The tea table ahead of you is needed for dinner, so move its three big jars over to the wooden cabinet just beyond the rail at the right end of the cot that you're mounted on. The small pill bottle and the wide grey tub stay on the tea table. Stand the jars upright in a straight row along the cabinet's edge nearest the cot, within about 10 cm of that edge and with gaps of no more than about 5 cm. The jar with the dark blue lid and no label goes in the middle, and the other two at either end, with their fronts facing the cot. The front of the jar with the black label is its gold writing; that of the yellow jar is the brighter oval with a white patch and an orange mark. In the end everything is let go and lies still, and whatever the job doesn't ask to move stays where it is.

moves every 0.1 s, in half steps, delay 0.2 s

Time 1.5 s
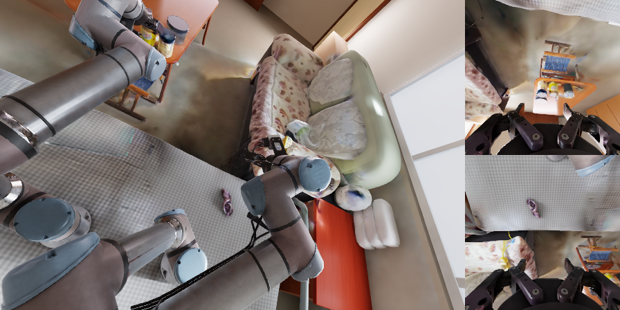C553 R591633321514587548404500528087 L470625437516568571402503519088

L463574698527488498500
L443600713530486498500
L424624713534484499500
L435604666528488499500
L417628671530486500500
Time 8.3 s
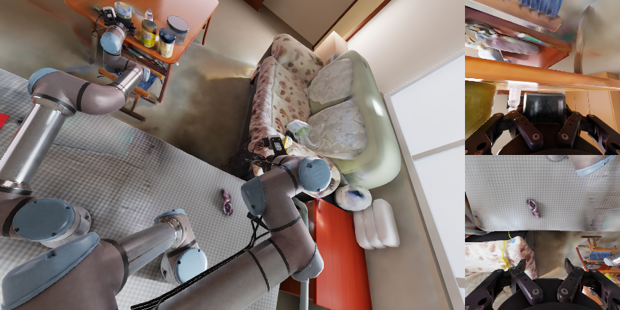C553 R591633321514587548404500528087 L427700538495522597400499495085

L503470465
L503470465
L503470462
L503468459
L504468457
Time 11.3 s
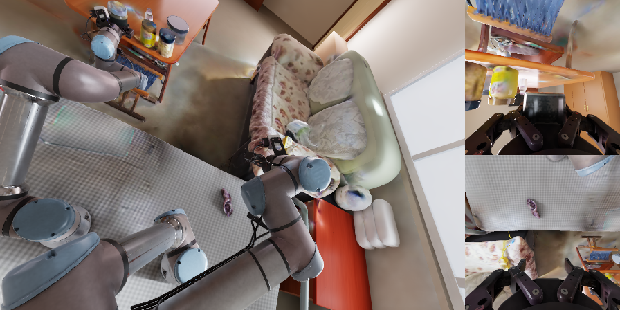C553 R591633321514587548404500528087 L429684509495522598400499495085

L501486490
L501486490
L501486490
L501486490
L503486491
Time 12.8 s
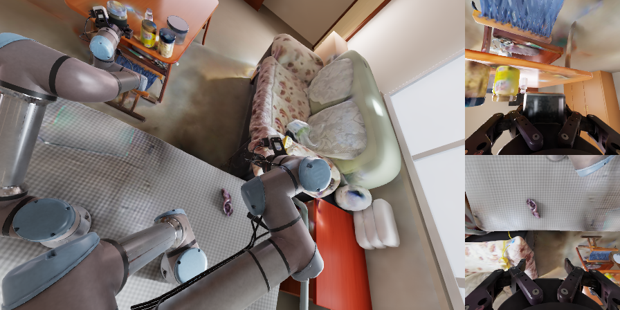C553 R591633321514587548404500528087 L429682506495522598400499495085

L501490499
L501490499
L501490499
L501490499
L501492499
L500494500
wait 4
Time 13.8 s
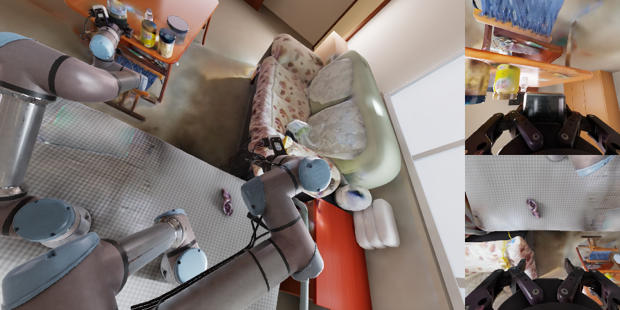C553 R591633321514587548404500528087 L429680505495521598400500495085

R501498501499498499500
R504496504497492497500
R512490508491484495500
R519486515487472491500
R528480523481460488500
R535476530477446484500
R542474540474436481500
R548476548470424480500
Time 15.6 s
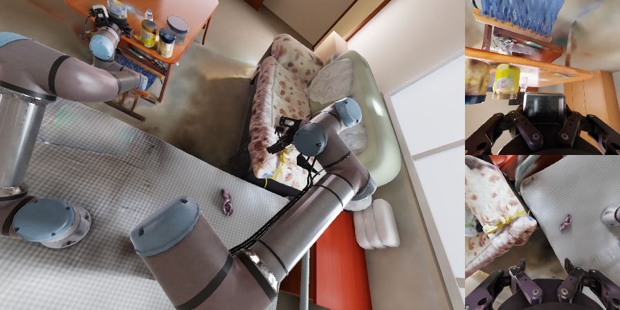C553 R610627343501598518432514428087 L429680505495521598400500495085

R528532581476420497500
R522530570479430496500
R516526559483444498500
R511520543487460499500
R507514528493474499500
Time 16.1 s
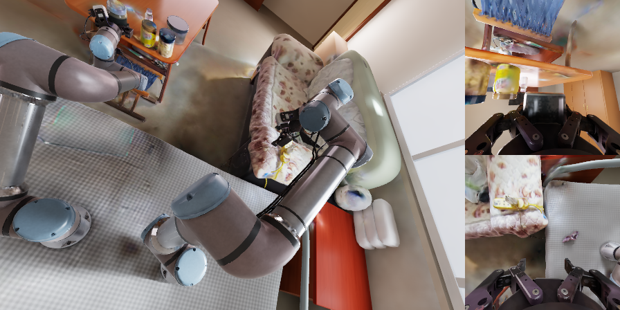C553 R615632356500600504471504405087 L429680505495521598400500495085

R503508517496484499500
R502506507497492500500
R502504504
hold
L527498498500504500490
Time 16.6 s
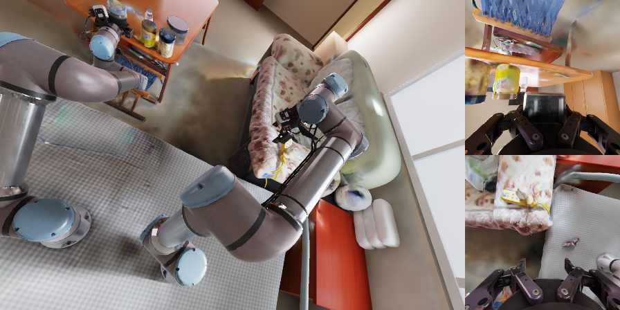C553 R616634360500600500484500401087 L429680505495521598400500495085

L605492494500518500490
L723482478500540500490
L710480478500538500490
L818468450500558500490
L753474455500546500490
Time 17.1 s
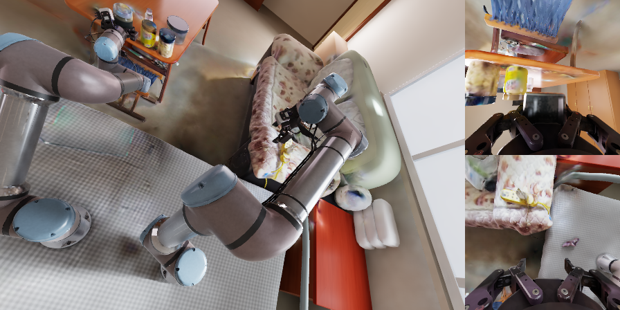C553 R616634360500600500485500401087 L436681505499522598400500499085

L864464410500566500490
L787470421500552500490
L720476435500540500490
L812468378500560500490
L747474397500548500490
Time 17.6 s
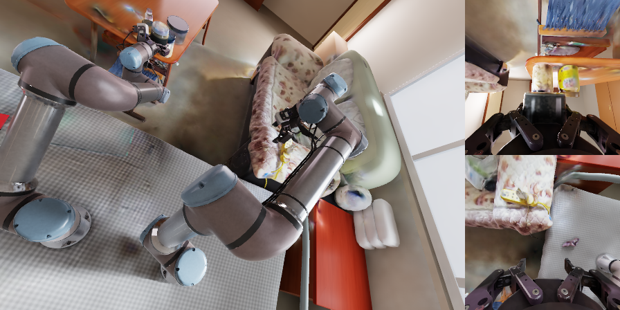C553 R616634360500600500485500401087 L484677496528522593404500529085

L699478413500540500490
L800468337500562500490
L739472365500550500490
L694476386500542500490
L782466298500564500490
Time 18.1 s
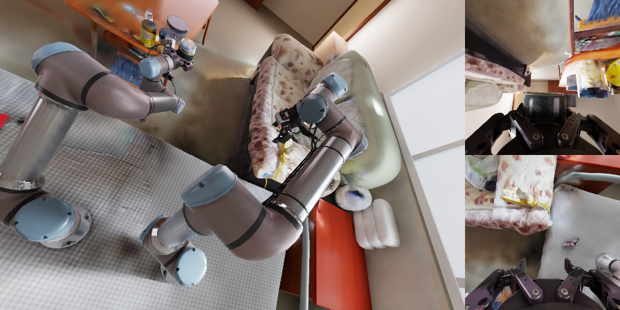C553 R616634360500600500485500401087 L521674481551522583415500552085

L725472333500552500490
L681476360500542500490
L753466268500564500490
L697472310500552500490
L659478342501542499490
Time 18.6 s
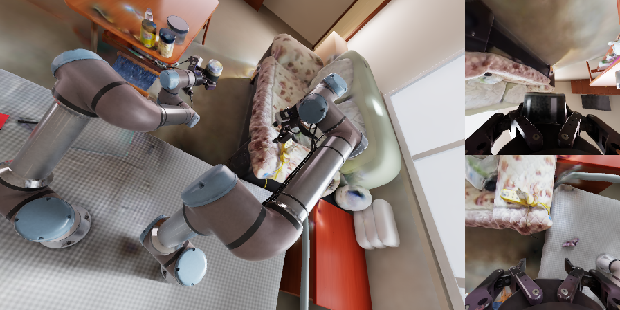C553 R616634360500600500485500401087 L557670458571523566432500573085

L711468251501562499490
L663474299501548499490
L629476336501540499490
L663468253501556499490
L625474302501544499490
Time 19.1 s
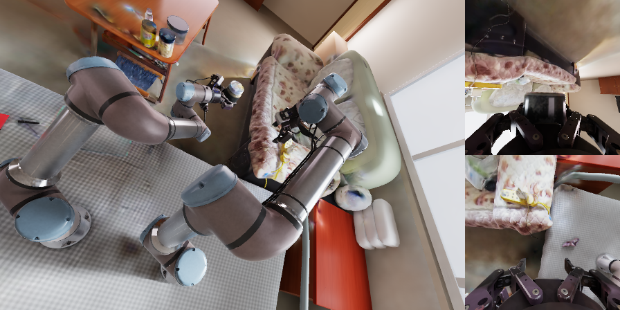C553 R616634360500600500485500401087 L586666427587522544454500589085

L659466213500564497490
L620474272500550497490
L624470227500558497490
L585476295500544497490
L578474285501544499490
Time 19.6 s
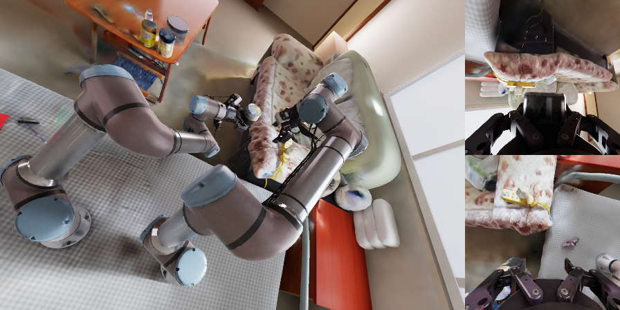C553 R616634360500600500485500401087 L608663394596522520480500598085

L559478323501536499490
L541482368501526499490
L525488414500518500490
L513492454500510500490
L505494477
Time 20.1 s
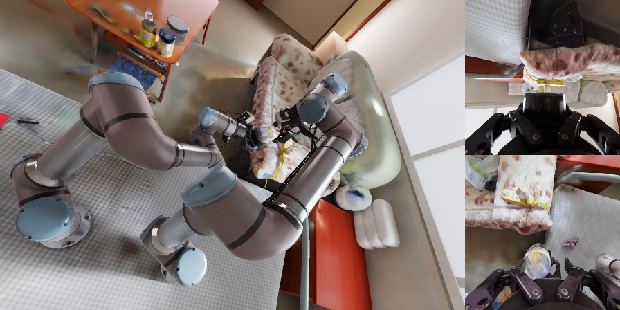C553 R616634360500600500485500401087 L619660365598521500500499600085

L502496489
L501496493
L501496496
L500496497
hold
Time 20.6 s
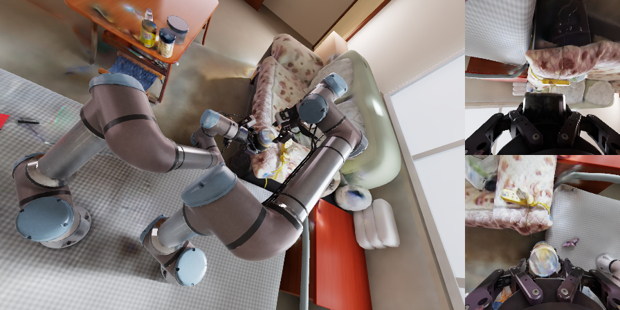C553 R616634360500600500485500401087 L620660361598521497504500600085

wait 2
R497510500
R493522502
R492532503
R489538503
R492536503
R493536502
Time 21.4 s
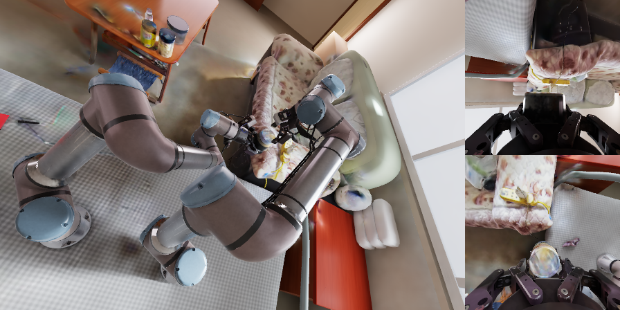C553 R616636360500600500485500401087 L620659360598521496504500600085

R496532502
R496530502
R497528500
R499526501
R499524501
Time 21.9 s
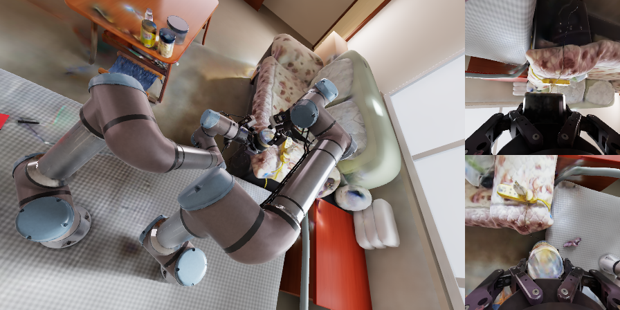C553 R615641360500600500485500401087 L620659360598521496504500600085

R500522500
R500520500
R500518500
R500516500
R500514500
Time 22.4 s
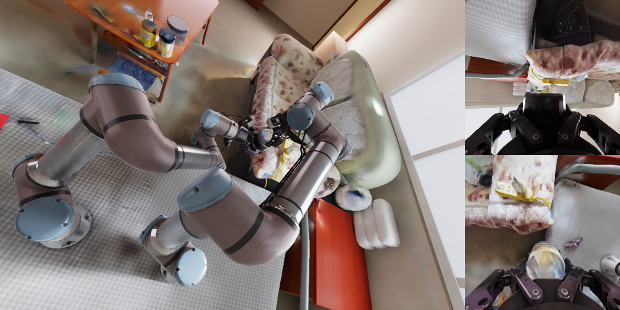C553 R615645360500600500485500401087 L620659360598521496504500600085

R500512500
R500512500
R500510500
R500510500
R500508500
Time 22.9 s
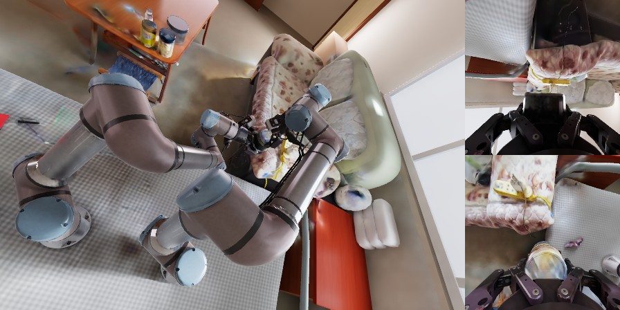C553 R615647360500600500485500401087 L620659360598521496504500600085

R500508500
R500508500
R500508500
R500508500
R500508500
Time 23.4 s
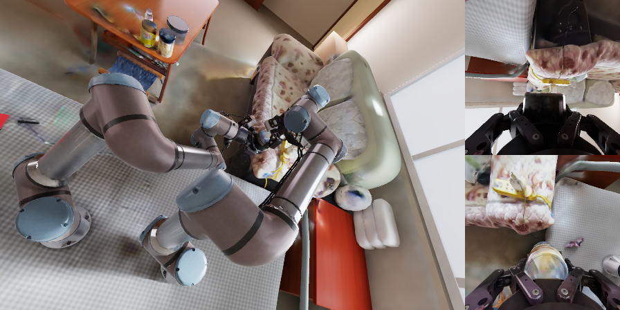C553 R615648360500600500485500401087 L620659360598521496504500600085

R500508500
R500508500
R500506500
R500504500500500500460
R500504500500500500460
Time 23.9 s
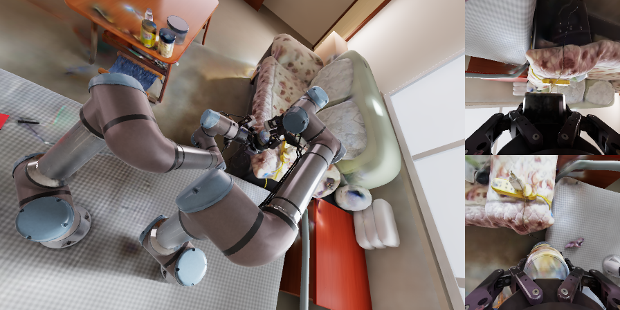C553 R615649360500600500485500401087 L620659360598521496504500600085

R500502500500500500460
hold
R500500500500500500460
R500500500500500500460
R500500500500500500460
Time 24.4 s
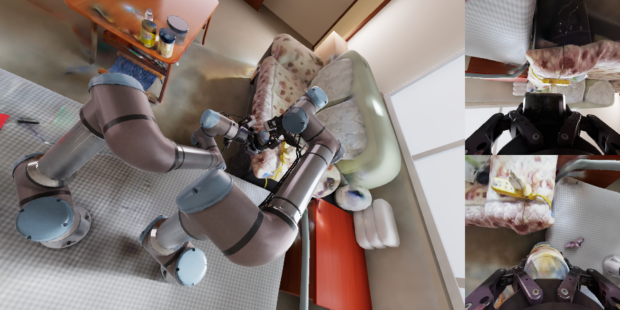C553 R615650361500600500485500401082 L620659360598521496504499600085

hold
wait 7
L500500500500500500514
hold
hold
hold
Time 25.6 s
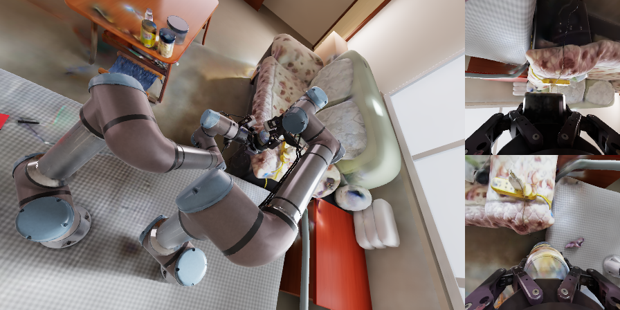C553 R615650361500600500485500401082 L620659360598521496504499600085

hold
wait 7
L494500500
L489500500
L483498501
L479496502
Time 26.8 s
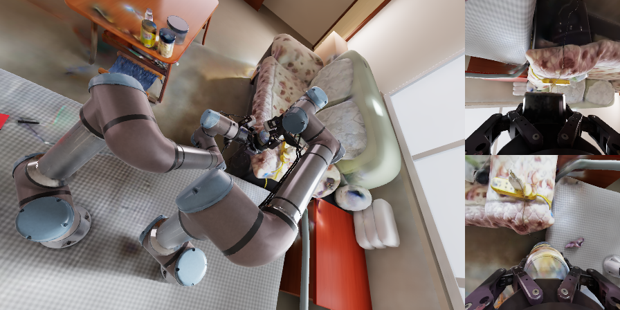C553 R615650360500600500485500401082 L620659360598521496504500600088

L477494501
L480494501
L483494501
L479488499
L473480499
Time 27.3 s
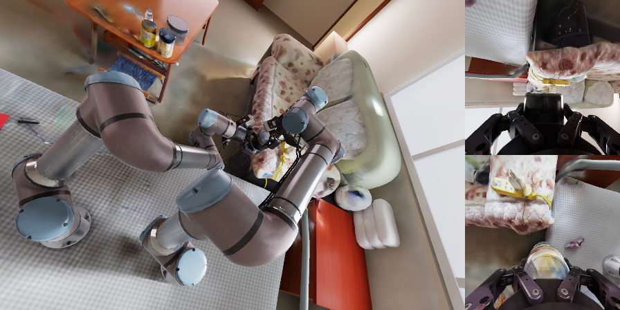C553 R615650360500600500485500401082 L617659360598521496504500600088

L469476501
L475478501
L480484501
L489490500
L493494499
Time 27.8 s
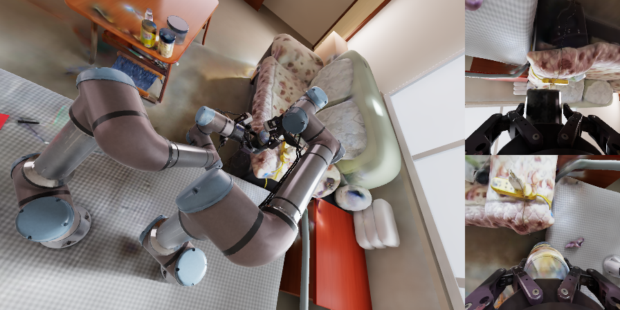C553 R615650360500600500485500401082 L614657361598521496504500600088

L496496499
L497496500
hold
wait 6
R503500500
R511502497500506500490
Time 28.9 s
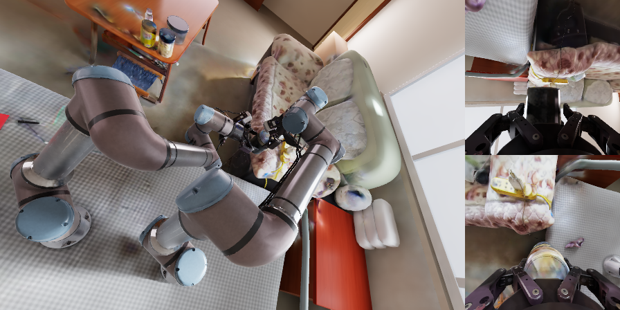C553 R615650360500600500485500401082 L613656361598521496504500600088

R527502492500516500490
R546504489500528500490
R569504482500540500490
R590506474501550499490
R609506465501562499490
R627508458501572499490
R644510446500584500490
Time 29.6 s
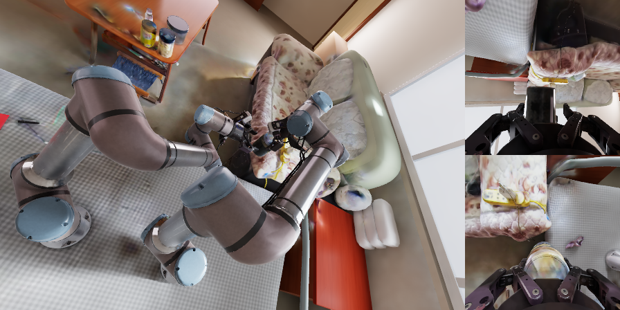C553 R622650358500600500470500405082 L613656361598521496504499600088

R659512432500592500490
R671512419500602500490
R682514405500610500490
R690516390500616500490
R695518373500622500490
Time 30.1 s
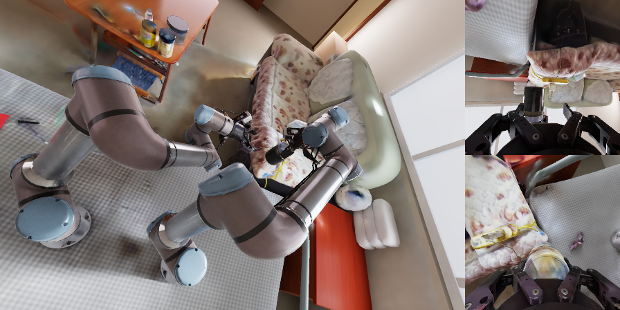C553 R644652350500600500432500427082 L613656361598521496504499600088

R699520358500628500490
R700520342500632500490
R699522325501636499490
R651518362501604499490
R646518349501606499490
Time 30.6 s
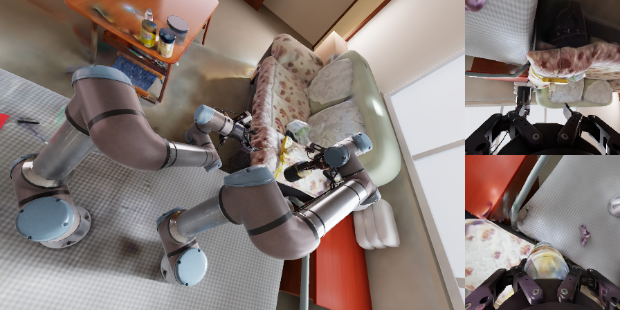C553 R673654330500600500402500483082 L613656361598521496504499600088

R643520335500608500490
R651522310500620500490
R654524285501630501490
R619520329501602501490
R613522318500604500490
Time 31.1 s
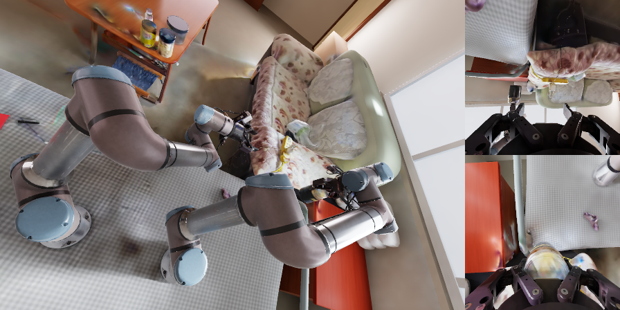C553 R696657306500600500409500541082 L613656361598521496504499600088

R605522306500606500490
R605524283500616500490
R604526263500624500490
R577522315500596500490
R569522310500596500490
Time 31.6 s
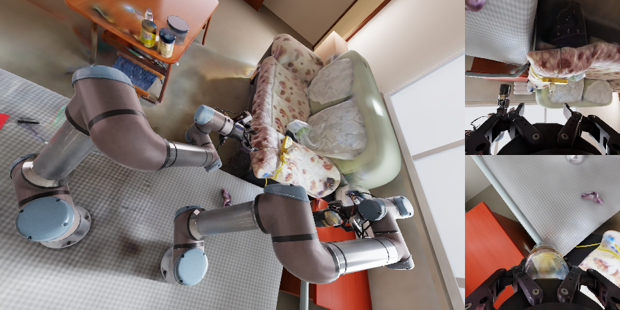C553 R712660280500600500441500581082 L613656361598521496504499600088

R560522307500594500490
R557524293500600500490
R551524285500604500490
R542524285500602500490
R531524294500596500490
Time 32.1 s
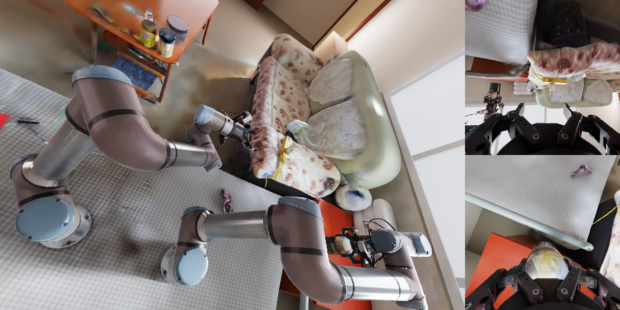C553 R724664250500600500492500600082 L613656361598521496504499600088

R523522308500588500490
R517522327500580500490
R511518348500570500490
R507516372500558500490
R504512399500546500490
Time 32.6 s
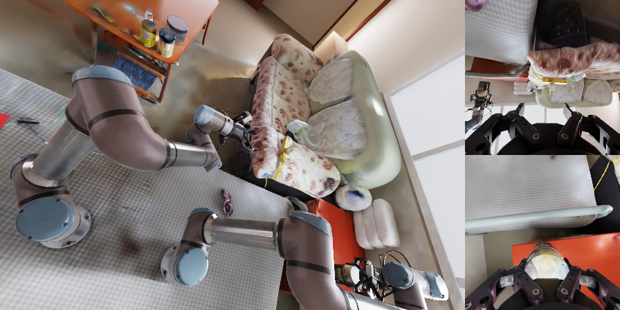C553 R729667219500600500541500591082 L613656361598521496504499600088

R502510428500532500490
R501506455500520500490
R501504473500512500490
R502502486500506500490
R501502493
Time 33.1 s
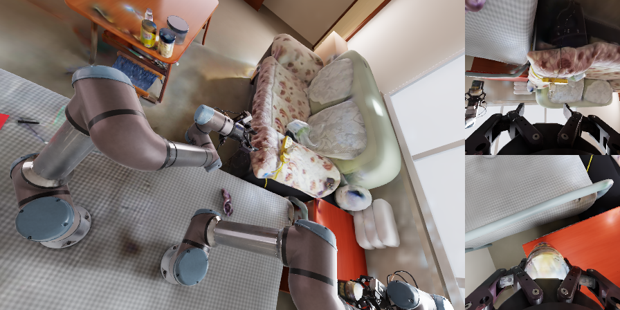C553 R730669203500600500564500577082 L613656361598521496504499600088

R501502496
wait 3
R503514497
R506524497
R507532496
R508536497
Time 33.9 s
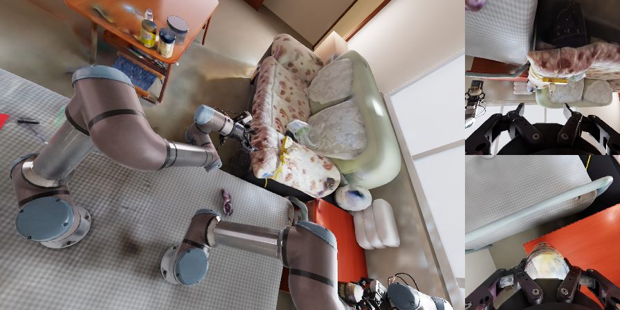C553 R730669201500600500565500576082 L613656361598521496504499600088

R507536496
R506534497
R506532497
R506530497
R504528498500498500490
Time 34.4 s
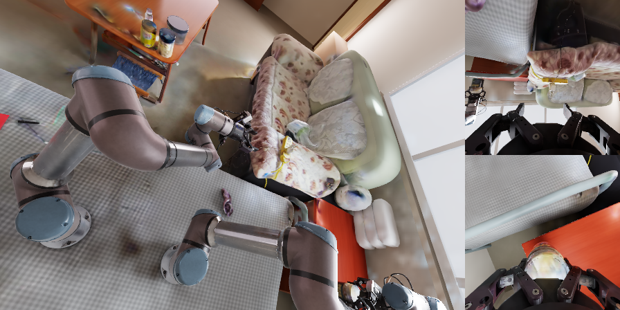C553 R731674201500600500565500576082 L613656361598521496504499600088

R504524498
R503520500
R503518500
R501516499
R500516500
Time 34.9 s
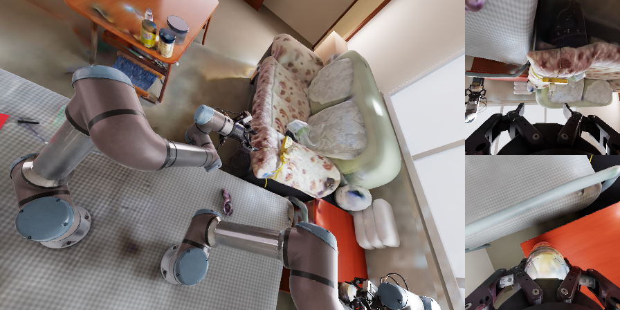C553 R732678200500600500565500576082 L613656361598521496504499600088

R500516500
R500514500
R500514500
R500512500
R500512500
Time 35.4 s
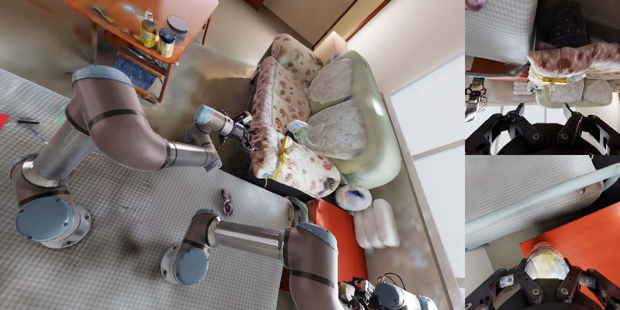C553 R732680200500600500565500576082 L613656361598521496504499600088

R499510501
R499510501
R499510501
R499508501
R500508500
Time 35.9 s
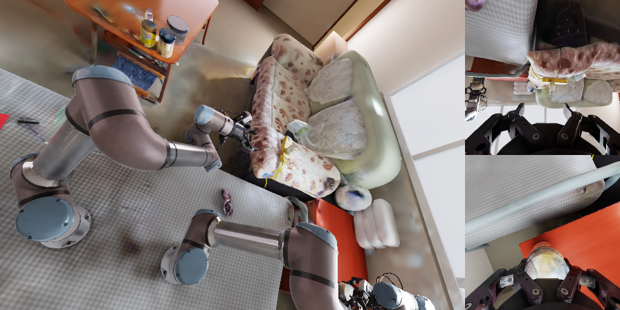C553 R732682200500600500565500576082 L613656361598521496504499600088

R500508500
R500508500
R500510500
R500510500
R499508501
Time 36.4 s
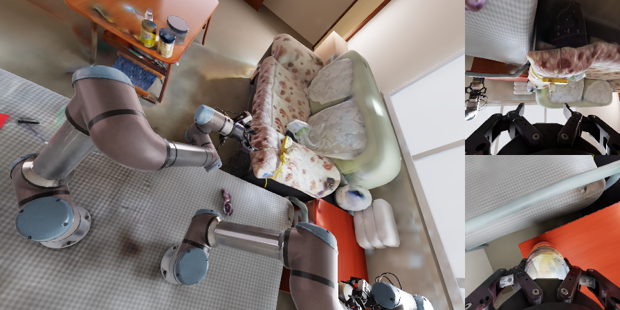C553 R732683200500600500565500576082 L613656361598521496504499600088

R499504501
hold
hold
hold
hold
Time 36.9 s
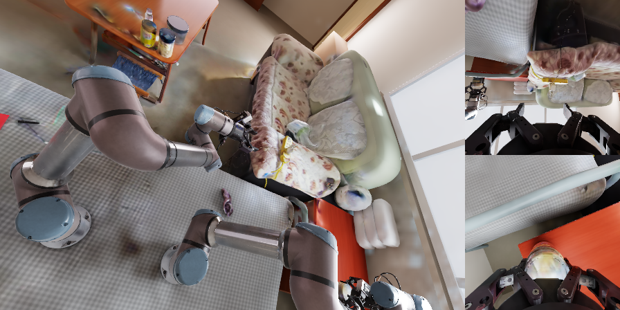C553 R732684200500600500565500576082 L613656361598521496504499600088

R500500500500500500514
R500500500500500500505
R500500500500500500505
R500500500500500500505
R500500500500500500505
hold
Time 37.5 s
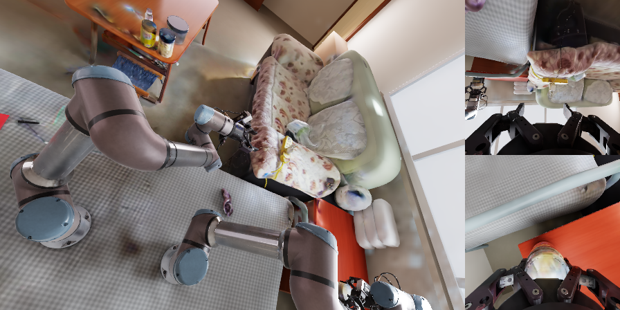C553 R732684200500600500565500576085 L613656361598521496504499600088

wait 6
R500488500
R500476500
R500464500
R500456500
R500450500
R500452500
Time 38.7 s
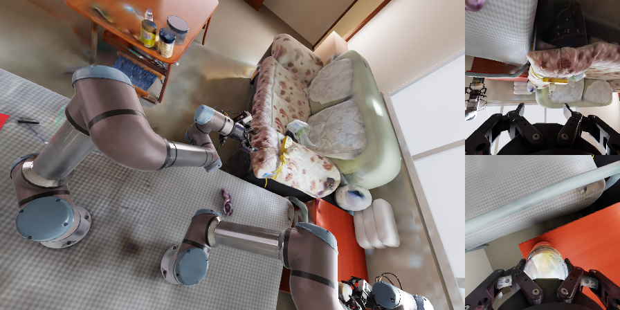C553 R732682200500600500565500576087 L613656361598521496504499600088

R500450500
R500450500
R500448500
R500448500
R500448500
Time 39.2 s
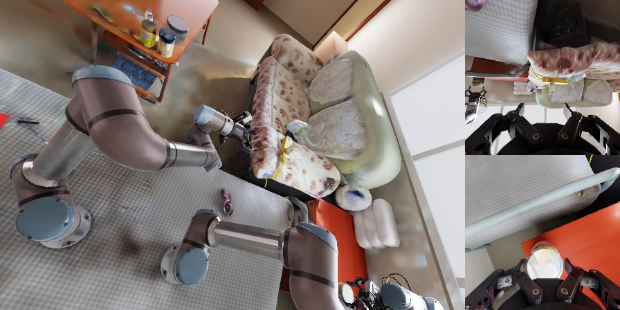C553 R732675200500600500565500576087 L613656361598521496504499600088

R500452500
R500464500
R500478500
R500490500
R500496500
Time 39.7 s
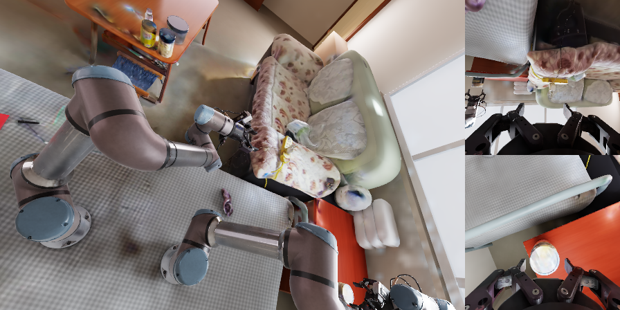C553 R732668200500600500565500576087 L613656361598521496504499600088

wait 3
L495506528500494500500
L477520610500476500500
L438540730499450501500
L441538716499452501500
L386558821499428501500
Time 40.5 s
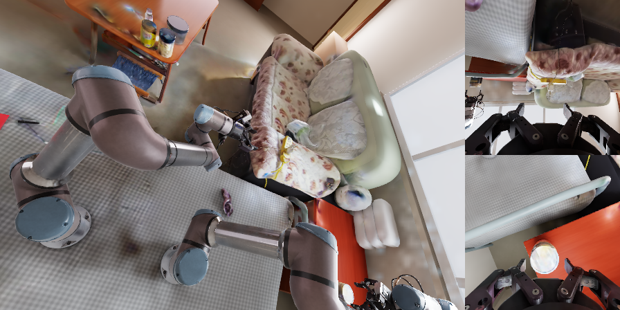C553 R732667200500600500565500576087 L612657365598521500501499600088

L404546752499442501500
L421534692500456500500
L355552775501436501500
L378542718501448501500
L398534676501458501500
